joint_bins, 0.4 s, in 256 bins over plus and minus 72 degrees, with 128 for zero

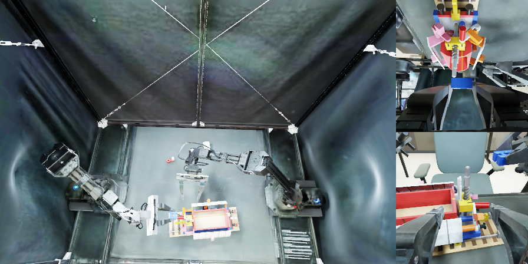R joints -20 42 -16 76 101 -121, -45 28 181, -99 5 -13, 4 100 3, 61. L joints -36 -20 41 63 38 95, -123 99 231, 7 -83 -56, 99 10 -2, 27. Camera -229 15 1235, 45 -1 -89, 2 -100 2

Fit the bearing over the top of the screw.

128 128 128 128 128 128 251 132 137 123 141 122 117 0
